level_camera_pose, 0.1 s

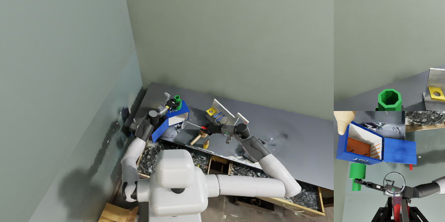R 219 1031 554, -77 51 38, -44 0 -90, 18. L 54 1080 819, 64 26 72, 75 1 -67, 39. Camera 1340, -2 83 56, 100 2 0
R555758388423551538456500410018 L514770455564526572575501433039

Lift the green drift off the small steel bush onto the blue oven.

R555758388423551538456500410000 L514770455564526572575501433000
